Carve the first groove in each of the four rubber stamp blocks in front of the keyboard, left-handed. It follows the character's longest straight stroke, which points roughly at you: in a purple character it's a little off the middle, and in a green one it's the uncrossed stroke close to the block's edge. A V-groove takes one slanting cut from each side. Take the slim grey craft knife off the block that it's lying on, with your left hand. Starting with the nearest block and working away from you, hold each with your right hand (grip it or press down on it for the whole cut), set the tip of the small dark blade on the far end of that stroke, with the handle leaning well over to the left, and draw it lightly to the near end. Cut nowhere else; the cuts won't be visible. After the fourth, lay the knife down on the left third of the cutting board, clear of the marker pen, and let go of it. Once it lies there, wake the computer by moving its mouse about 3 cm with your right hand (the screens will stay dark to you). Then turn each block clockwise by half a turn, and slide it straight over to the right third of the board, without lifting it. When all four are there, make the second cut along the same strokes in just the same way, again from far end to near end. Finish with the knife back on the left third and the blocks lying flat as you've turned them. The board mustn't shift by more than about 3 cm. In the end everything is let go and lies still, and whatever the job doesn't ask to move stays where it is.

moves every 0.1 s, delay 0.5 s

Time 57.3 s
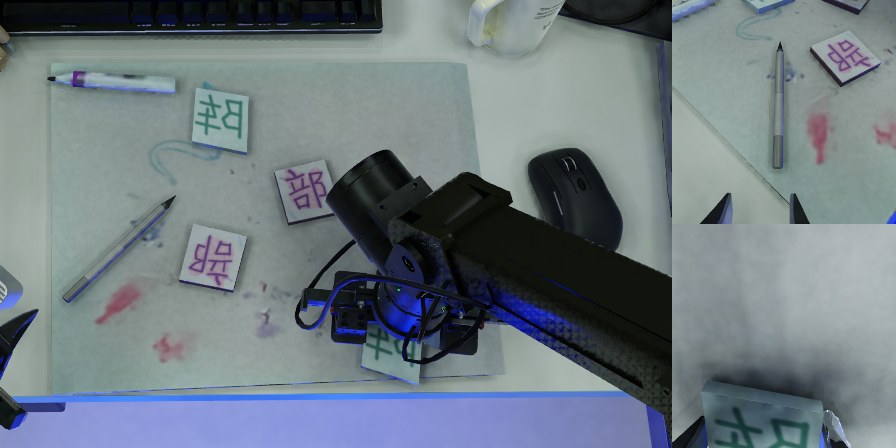C568 R537719308499600500600501494052 L456704310553559561575500434027

R516501498
R507501497
R501499497499499500513
R501497498499499500513
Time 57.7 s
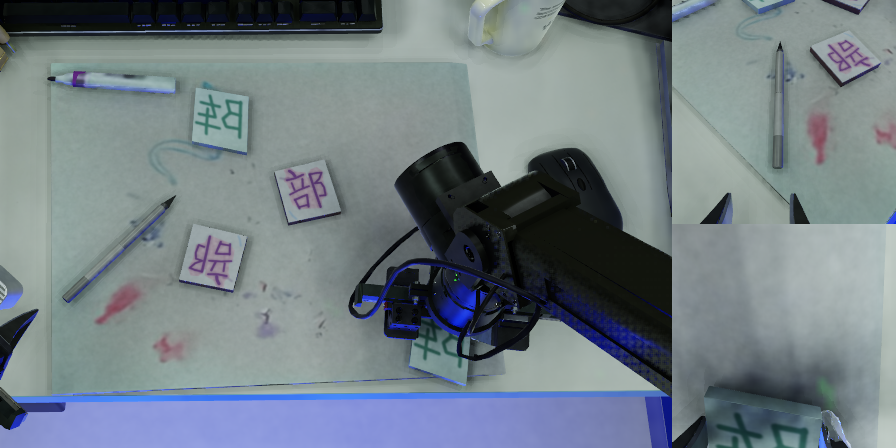C568 R545719309499600500600501495052 L456704310553559561575500434027

R501484497499499500508
R500470498
R500477498500476500500
R501492496499452499500
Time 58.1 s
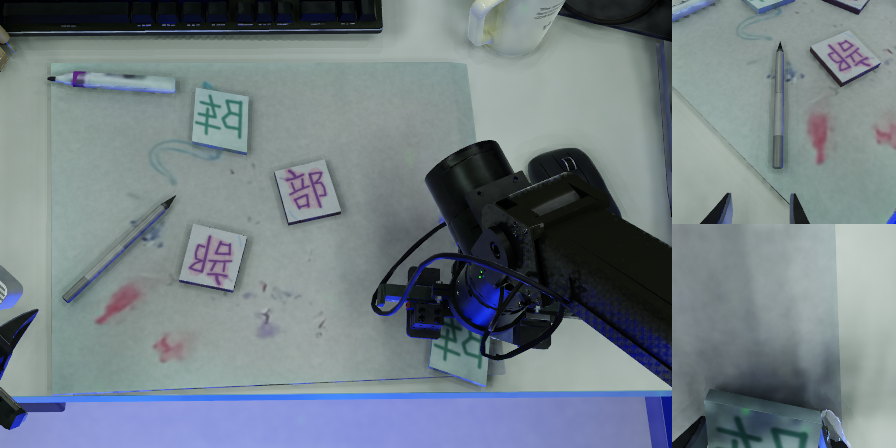C568 R549719309499600500600501495057 L456704310553559561575500434027

R502501495499437498500
R501501496499432498500
R501501497499431498500
R501501497499431498500
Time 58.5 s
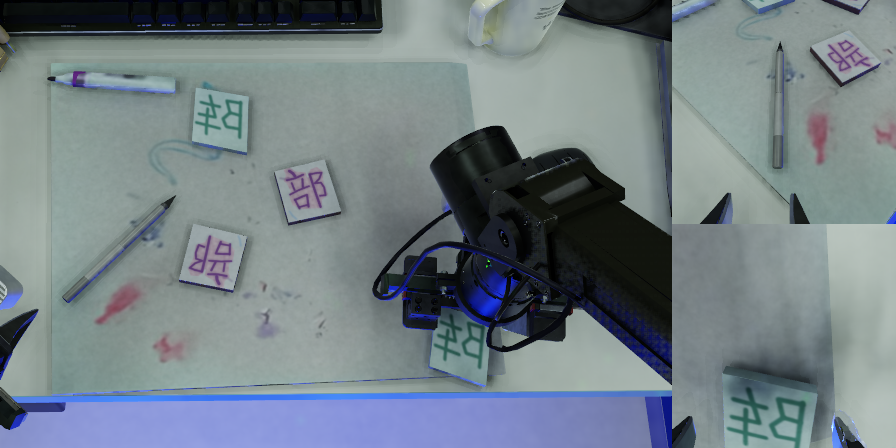C568 R549711310498600501600502503065 L456704310553559561575500434027

R501501497499431499500
R500501497499431499500
R500501497499431499500
R500501497499431499500
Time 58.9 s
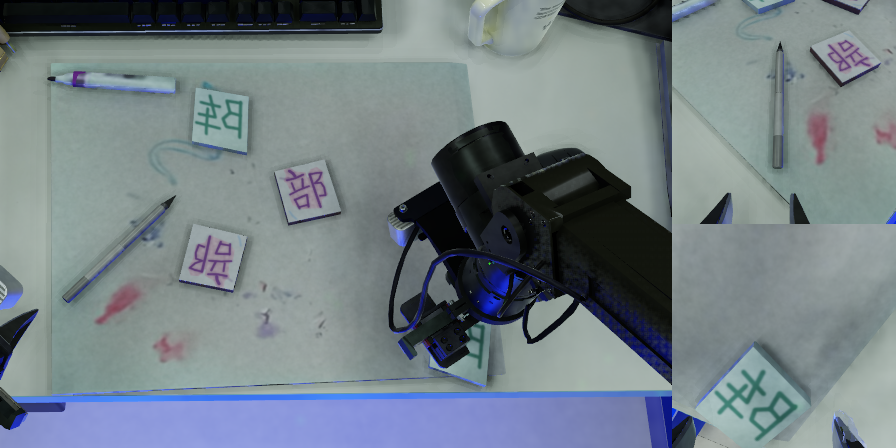C568 R550711310500600500569500572065 L456704310553559561575500434027

R500501497499451500500
R500501496499470500500
R485500500499479500500
R471500505499479500500
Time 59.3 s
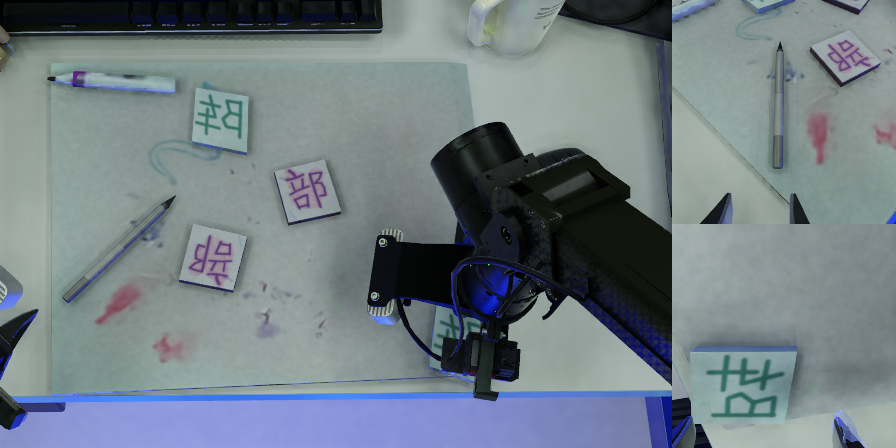C568 R551711311501600501493499600065 L456704310553559561575500434027

R475500504498485500500
R476501504498488500500
R471501505498488500500
R463501506498485500500
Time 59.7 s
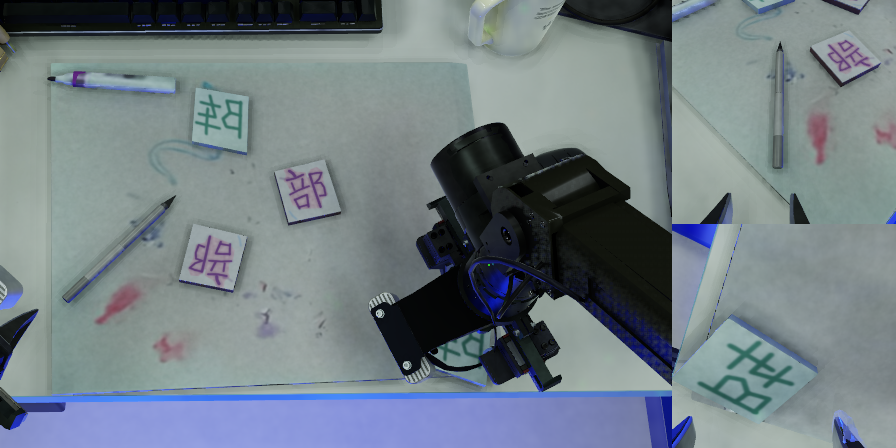C568 R549711311502600502448500585065 L456704310553559561575500434027

R478501502498490500500
R479501502498490500500
R472501505498488499500
R463502507498485500500
